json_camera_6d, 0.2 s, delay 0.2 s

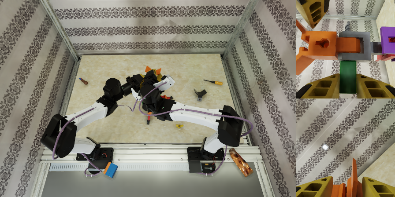R 39 -117 777, 19 -85 50, 67 48 56, 34. L -24 -101 843, 80 -51 30, 1 52 85, 19. Camera 966, -2 -49 -87
{"right": {"position": [0.039, -0.117, 0.777], "rotation": [0.714, -0.226, -0.663, 0.673, 0.485, 0.559], "gripper": 0.034}, "left": {"position": [-0.024, -0.101, 0.843], "rotation": [0.595, 0.683, -0.424, 0.010, 0.520, 0.854], "gripper": 0.019}}

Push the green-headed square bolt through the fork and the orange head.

{"right": {"position": [0.049, -0.081, 0.723], "rotation": [0.630, -0.443, -0.637, 0.776, 0.388, 0.498], "gripper": 0.034}, "left": {"position": [-0.024, -0.101, 0.843], "rotation": [0.595, 0.683, -0.424, 0.010, 0.520, 0.854], "gripper": 0.000}}
